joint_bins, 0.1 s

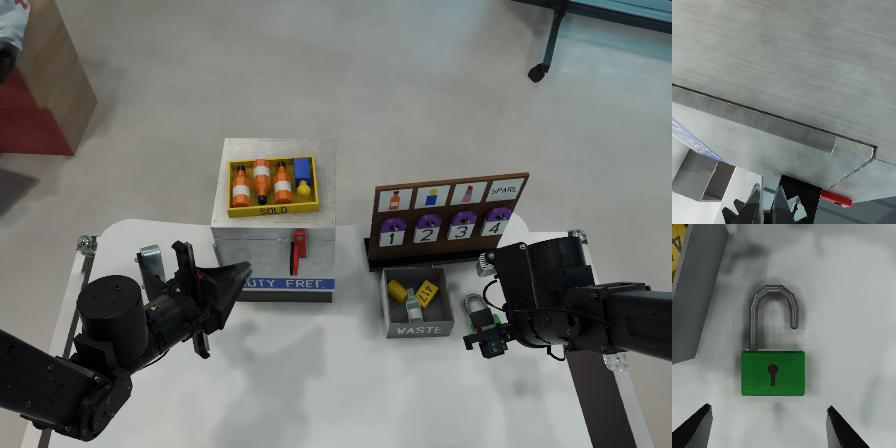R joints 5 88 32 -7 -4 -8, 297 -260 58, 39 11 -91, 26 -97 0, 57. L joints -24 100 20 66 20 -95, 338 93 157, 69 -67 -26, 34 -2 94, 6. Camera -28 -5 780, 57 -3 -82, -4 -100 1

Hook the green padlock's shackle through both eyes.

128 134 128 136 128 128 166 128 128 128 128 128 128 20
